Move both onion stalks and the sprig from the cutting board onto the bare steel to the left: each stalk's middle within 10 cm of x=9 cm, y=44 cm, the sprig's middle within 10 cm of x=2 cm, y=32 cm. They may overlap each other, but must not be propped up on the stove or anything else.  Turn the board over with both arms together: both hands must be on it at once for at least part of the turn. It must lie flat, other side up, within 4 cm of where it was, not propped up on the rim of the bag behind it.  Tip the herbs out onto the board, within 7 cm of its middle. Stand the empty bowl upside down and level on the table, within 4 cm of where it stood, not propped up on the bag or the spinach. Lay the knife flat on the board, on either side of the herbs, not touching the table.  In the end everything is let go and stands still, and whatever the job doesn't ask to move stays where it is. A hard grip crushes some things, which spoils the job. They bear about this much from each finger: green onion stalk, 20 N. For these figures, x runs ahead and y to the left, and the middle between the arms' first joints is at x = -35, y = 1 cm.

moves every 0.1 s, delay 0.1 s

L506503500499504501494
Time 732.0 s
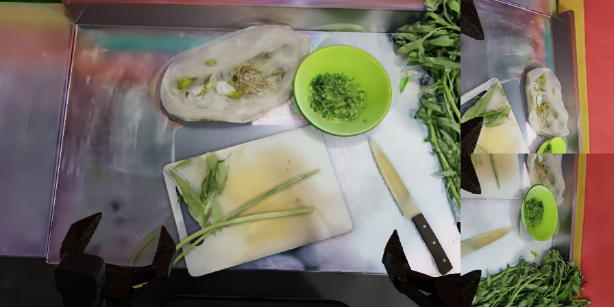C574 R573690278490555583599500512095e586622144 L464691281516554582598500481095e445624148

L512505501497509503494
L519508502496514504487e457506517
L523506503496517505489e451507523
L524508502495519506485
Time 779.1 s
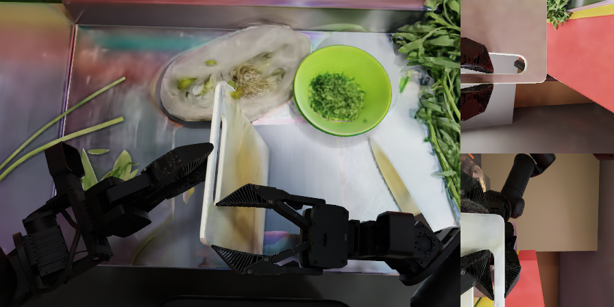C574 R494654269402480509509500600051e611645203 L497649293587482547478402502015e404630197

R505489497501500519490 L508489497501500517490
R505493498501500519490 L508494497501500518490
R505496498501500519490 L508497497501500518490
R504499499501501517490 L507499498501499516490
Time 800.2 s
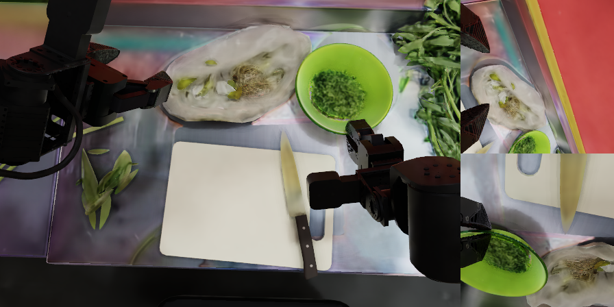C574 R555713320491577564489436576005e619615254 L470658326528577557590500455069e397611235

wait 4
R499491494
R498482489499499500496
R486472478499497503496
R478467469499496505496
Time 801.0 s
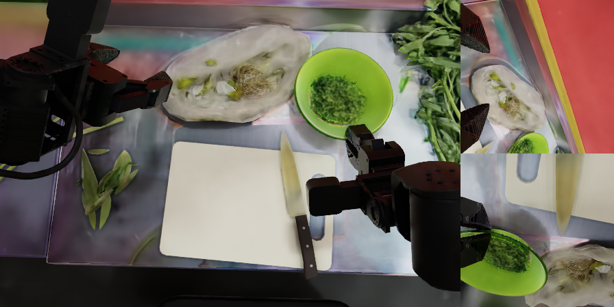C574 R553708315489578562488437577005e620614253 L470658326528577557590500455069e397611235

R474473467498495506496
R478479473499495505496
R481483476499496505496
R487488484499497503496
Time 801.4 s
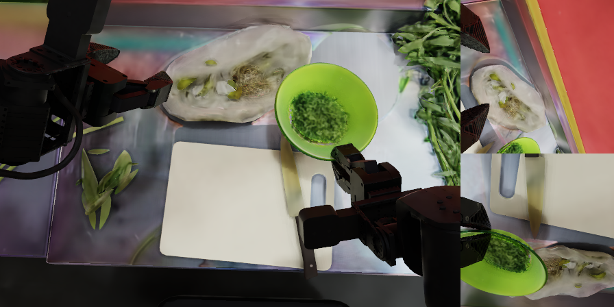C574 R542699302479578559487438577005e622613252 L470658326528577557590500455069e397611235

R486490484498497504496
R480489479497497506496
R476488474497496507496
R485492484498497505496
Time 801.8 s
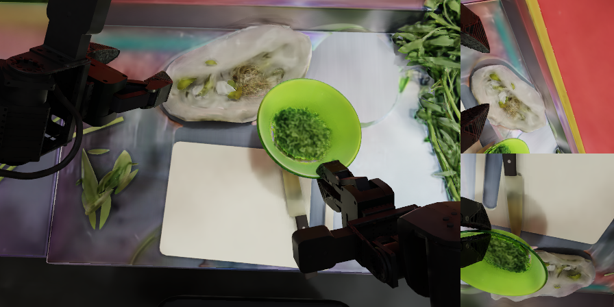C574 R535696294471578555488440579005e623614251 L470658326528577557590500455069e397611235

R484496484497497506496
R479497479496497508496
R474497474494496510496
R484498485496498506496
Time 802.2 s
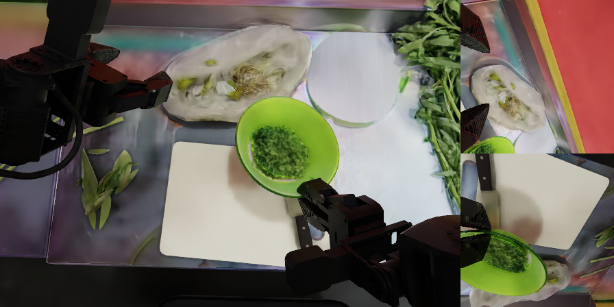C574 R526695285460578548490444582005e624615249 L470658326528577557590500455069e397611235

R486500486496498506496
R477501480495497510496
R477503478494497510496
R479505478494497509496
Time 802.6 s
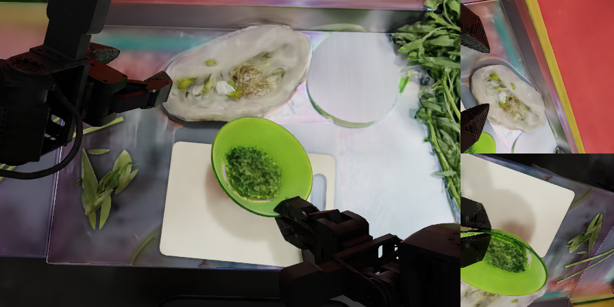C574 R517695278449575541493449586005e625616246 L470658326528577557590500455069e397611235

R477504477493496510496
R479504478493497510496
R479503480492498511496
R477503478490498513496
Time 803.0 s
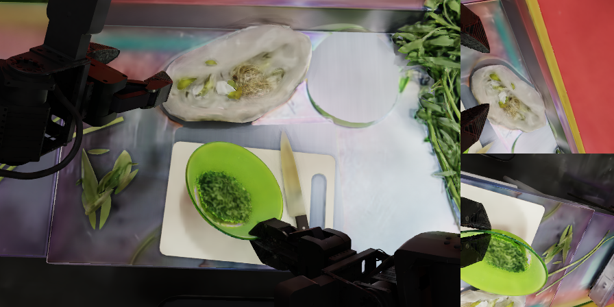C574 R506696269435569531497457590005e626618243 L470658326528577557590500455069e397611235

R485501485488499514496
R494498494487501513496
R501496503486503511496
R502494504486504511496e510500485
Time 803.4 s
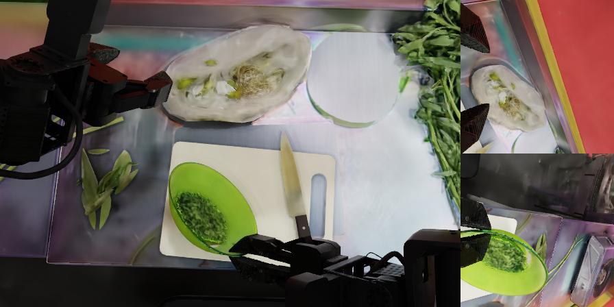C574 R500695263421559518503476597005e628619239 L470658326528577557590500455069e397611235

R504492507486504511496e509501485
R506493506485503511496
R508492510487503510496
R509493511488503508496
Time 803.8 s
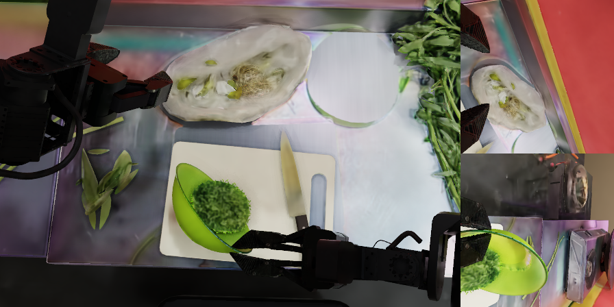C574 R502692265412547510509497600005e631619235 L470658326528577557590500455069e397611235

R509493511489502508496
R509493511489502508496
R509495511489502507496
R509495511490501507496
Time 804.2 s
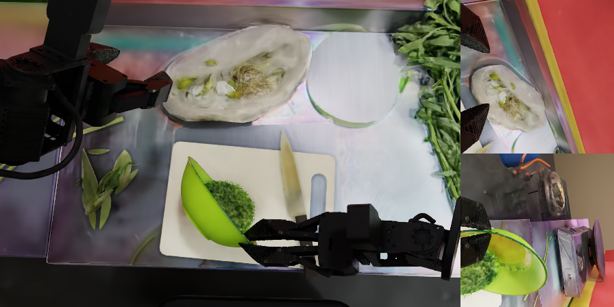C574 R505689268407536503511518598005e631619233 L470658326528577557590500455069e397611235

R508494511491501507496
R507494510491501507496
R501493504490501509496
R495494499490501509496
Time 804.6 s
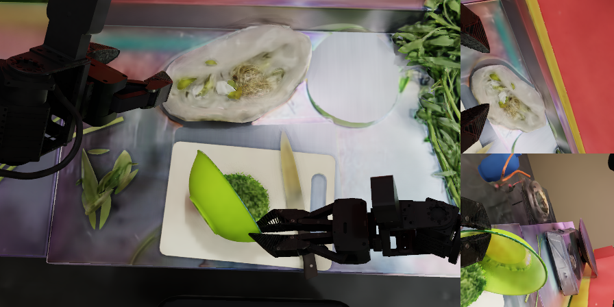C574 R508687271404527501509531595005e631621233 L470658326528577557590500455069e397611235

R492496495493500507496
R493496496496500505496
R493495497496500504496
R493495497496500504496
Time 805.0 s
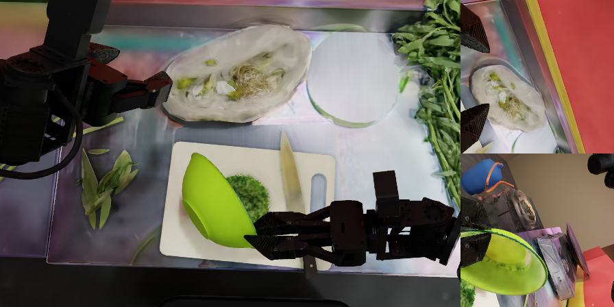C574 R505686268402519499506540592005e628624233 L470658326528577557590500455069e397611235

R494496497498500503496
R497497499
R499497501
R500498501
